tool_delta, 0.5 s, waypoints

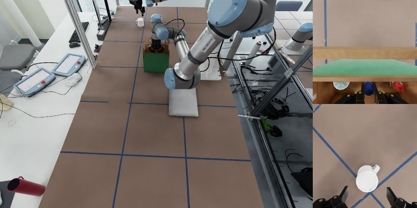R -188 898 1865, 0 100 -1, -70 1 72, 88. L -4 874 1124, 0 100 0, 100 0 -6, 22. Camera 1013, 0 82 58, 100 1 0

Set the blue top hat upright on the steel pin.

R499500500500500500500 L500500507500500500478
